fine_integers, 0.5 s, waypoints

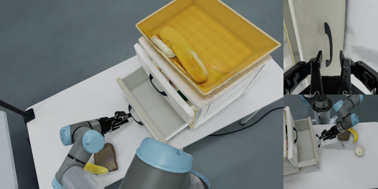R 428 229 115, 45 -62 -64, -38 51 -77, 42. Camera 149 0 1053, 39 16 -91, 6 -99 -15
42775,22850,11545,-8195,24986,-11767,4179

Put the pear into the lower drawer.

42123,23848,12623,-8238,25048,-11679,8761
